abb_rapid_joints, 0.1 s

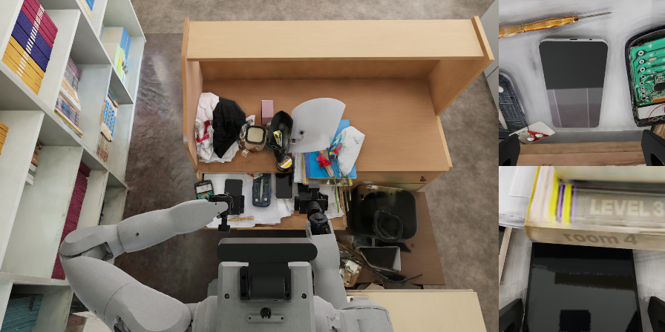R joints 19 -6 3 111 -8 -42 -6, 490 -216 15, 76 1 -65, 2 -100 0, 89. L joints 45 53 -78 -124 -58 -20 77, 425 119 118, 32 -2 -95, 5 100 0, 85. Camera 57 27 1351, 39 1 -92, 0 -100 -1
T_ROB_R: MoveAbsJ [19.4,-6.4,3.5,111.2,-8.3,-41.7,-5.9], vmax, fine, tool0;
T_ROB_R: g_MoveTo 89.4;
T_ROB_L: MoveAbsJ [45.2,53.2,-77.7,-124.2,-57.8,-19.9,76.6], vmax, fine, tool0;
T_ROB_L: g_MoveTo 85.3;

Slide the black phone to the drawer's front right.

T_ROB_R: g_MoveTo 59.8;
T_ROB_L: g_MoveTo 84.5;
